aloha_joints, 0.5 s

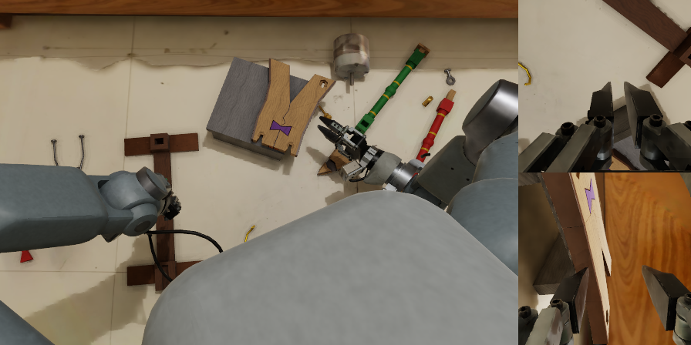R joints -27 46 -107 63 4 -6 87, 355 -273 144, 89 45 -10, 12 -3 99, 47. L joints -37 -62 122 -118 90 -24 22, 321 119 210, 16 -13 -98, 96 27 12, 11. Camera 93 13 1203, 20 -9 -98, -41 -91 0
[-0.653, -1.085, 2.126, -2.054, 1.577, -0.417, 0.392, 0.11, -0.471, 0.799, -1.871, 1.108, 0.078, -0.096, 1.518, 0.46]

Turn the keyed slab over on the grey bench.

[-0.653, -1.085, 2.126, -2.054, 1.577, -0.417, 0.392, 0.10, -0.629, 0.877, -1.682, 0.821, -0.049, -0.006, 1.528, 0.45]
